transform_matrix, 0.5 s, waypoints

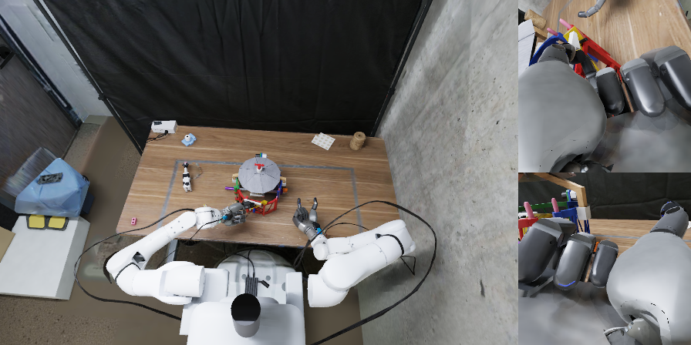R 483 -224 122, 88 12 45, -24 -72 65, 82, tips -85 -118 230, -81 -215 229, -31 -138 134, -12 -143 127, 7 -146 125. L 420 38 164, 27 -96 0, 1 0 -100, 12, tips -48 159 217, -49 180 218, -18 147 127, 0 153 117, 17 159 112. Camera -125 -11 1378, 51 2 -86, 5 -100 1
right matrix: -0.405 -0.237 0.883 0.483 0.685 -0.718 0.122 -0.224 0.606 0.654 0.453 0.122; gripper: 0.082; thumb: -0.085 -0.118 0.230; index: -0.081 -0.215 0.229; middle: -0.031 -0.138 0.134; ring: -0.012 -0.143 0.127; little: 0.007 -0.146 0.125
left matrix: -0.962 0.008 0.272 0.420 -0.272 -0.001 -0.962 0.038 -0.007 -1.000 0.003 0.164; gripper: 0.012; thumb: -0.048 0.159 0.217; index: -0.049 0.180 0.218; middle: -0.018 0.147 0.127; ring: 0.000 0.153 0.117; little: 0.017 0.159 0.112

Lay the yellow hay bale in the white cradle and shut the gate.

right matrix: -0.405 -0.236 0.884 0.483 0.685 -0.719 0.122 -0.224 0.606 0.654 0.452 0.122; gripper: 0.085; thumb: -0.084 -0.118 0.230; index: -0.081 -0.215 0.230
left matrix: -0.925 0.004 0.380 0.432 -0.380 -0.011 -0.925 0.022 0.000 -1.000 0.011 0.164; gripper: 0.008
